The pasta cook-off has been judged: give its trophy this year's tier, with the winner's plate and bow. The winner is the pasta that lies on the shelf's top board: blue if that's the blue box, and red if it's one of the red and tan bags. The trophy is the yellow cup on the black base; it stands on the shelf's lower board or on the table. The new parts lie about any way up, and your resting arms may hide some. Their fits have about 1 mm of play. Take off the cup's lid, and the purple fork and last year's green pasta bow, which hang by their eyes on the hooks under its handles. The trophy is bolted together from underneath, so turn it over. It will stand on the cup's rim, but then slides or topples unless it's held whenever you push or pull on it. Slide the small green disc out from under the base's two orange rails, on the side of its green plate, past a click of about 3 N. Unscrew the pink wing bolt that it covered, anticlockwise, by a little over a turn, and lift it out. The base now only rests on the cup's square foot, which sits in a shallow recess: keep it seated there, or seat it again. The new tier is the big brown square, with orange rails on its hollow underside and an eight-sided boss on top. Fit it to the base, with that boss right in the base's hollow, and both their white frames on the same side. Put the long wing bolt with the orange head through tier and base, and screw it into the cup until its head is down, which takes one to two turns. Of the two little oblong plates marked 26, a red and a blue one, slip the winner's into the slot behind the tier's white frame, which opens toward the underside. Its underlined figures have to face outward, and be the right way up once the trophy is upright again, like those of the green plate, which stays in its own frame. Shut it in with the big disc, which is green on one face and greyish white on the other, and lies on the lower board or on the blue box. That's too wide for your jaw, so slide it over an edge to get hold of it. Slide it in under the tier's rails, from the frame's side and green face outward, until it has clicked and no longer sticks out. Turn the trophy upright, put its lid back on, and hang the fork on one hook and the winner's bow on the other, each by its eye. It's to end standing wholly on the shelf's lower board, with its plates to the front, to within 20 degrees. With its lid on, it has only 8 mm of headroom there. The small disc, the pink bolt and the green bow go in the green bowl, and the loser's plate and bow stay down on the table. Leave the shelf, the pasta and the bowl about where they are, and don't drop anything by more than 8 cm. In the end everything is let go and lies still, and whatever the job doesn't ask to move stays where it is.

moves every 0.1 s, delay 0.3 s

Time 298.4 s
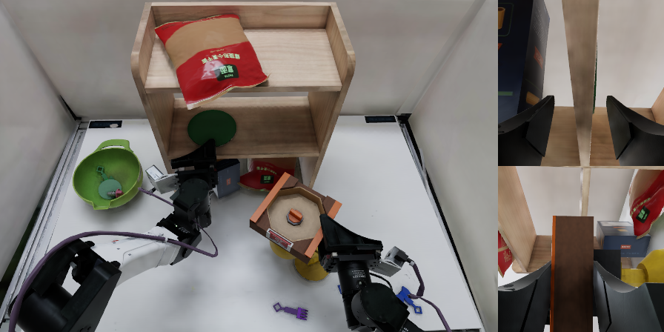C556 R541653321496501600501600499040 L476659370486504599501400505057

L500489514503501497500
L499490514503500497500
L499487513503500496500
L499484511504500496500
L498482508504500496500
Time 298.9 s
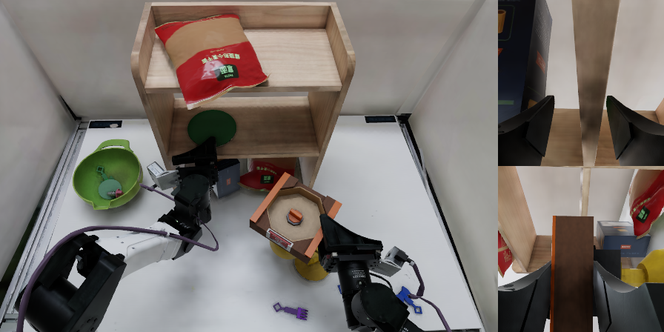C556 R541653321496501600501600499040 L476661373487505599502400506057

L498483508504500496500
L498483507504500496500
L498483507504500496500
L498485507503500497500
L499490504502501497500
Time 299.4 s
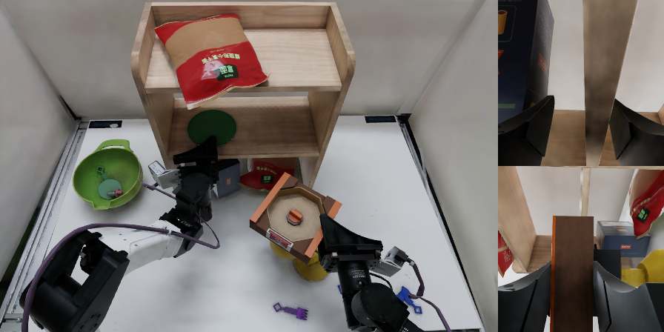C556 R541653321496501600501600499040 L476661374487505599502400506057

L501495501
hold
hold
hold
hold
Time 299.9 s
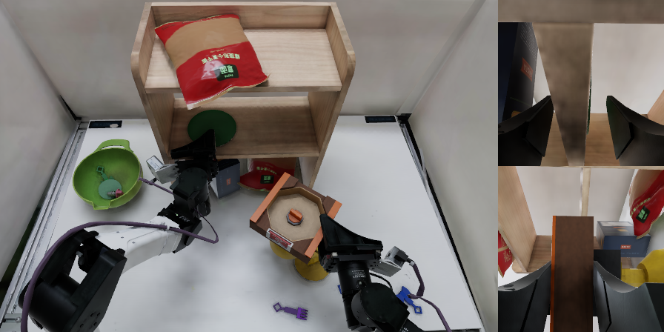C556 R541653321496501600501600499040 L476658376487503599498400502057

L500500499500500501460
L500500499500500501460
L500500499500500501460
L500501499500500501480
L500501499499500501482
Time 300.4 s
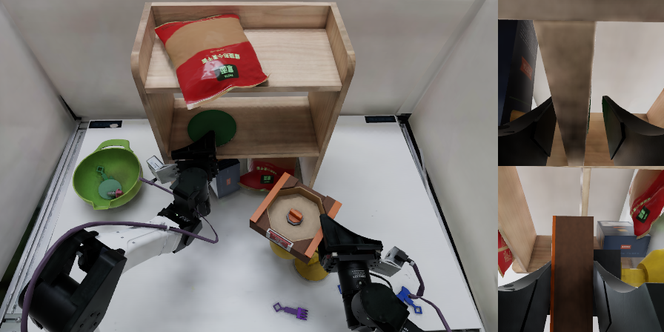C556 R541653321496501600501600500040 L476657376487502599498400502019

L500501499499500501482
L500501499499500501482
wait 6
L503502498
L506503496499502501490
L508503495
L508504494499503501490
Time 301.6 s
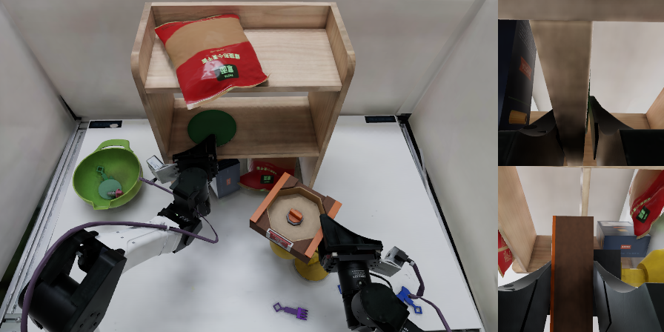C556 R541653321496501600501600500040 L476657376487503599498400502019

L509504491499503501490
L509504489
L509505487499502501490
L509505485
L508505483499501501490
L509505481
L509505481499501500490
L509505481
L509505482500501500490
